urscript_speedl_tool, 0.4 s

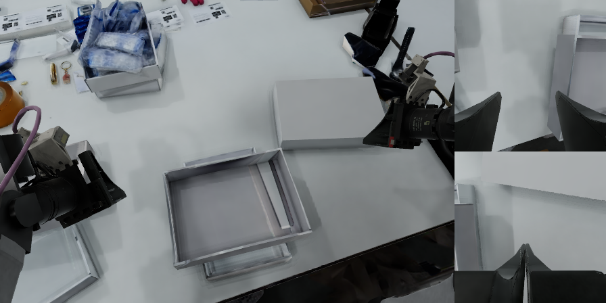R 313 549 336, -47 71 52, 88 44 20, 0. L -232 532 190, 17 80 58, 89 -38 27, 61. Camera 703, 0 88 48, 100 0 0

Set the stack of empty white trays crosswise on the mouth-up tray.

speedl(in_tool([0.087, 0.112, 0.036, -0.14, 0.00, -0.09]), a=5) # right
rq_move(255) # right
speedl(in_tool([0.092, -0.048, 0.040, 0.19, -0.08, 0.12]), a=5) # left
rq_move(77) # left
